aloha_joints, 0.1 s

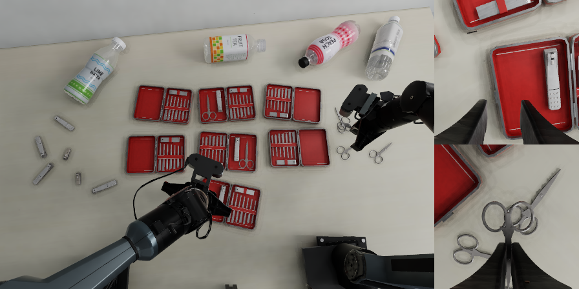R joints -18 105 -62 3 49 -66, 321 -392 62, 7 3 -100, 72 -69 3, 5. L joints -53 101 -55 8 43 -37, 186 42 64, 14 -5 -99, -46 -89 -2, 28. Camera 156 -4 702, 24 -1 -97, -9 -100 -1
[-0.921, 1.771, -0.955, 0.136, 0.748, -0.642, 0.28, -0.308, 1.836, -1.078, 0.057, 0.862, -1.149, 0.05]

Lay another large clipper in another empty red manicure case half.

[-0.850, 1.704, -0.860, 0.114, 0.719, -0.479, 0.27, -0.193, 1.766, -0.988, 0.043, 0.861, -1.235, 0.00]
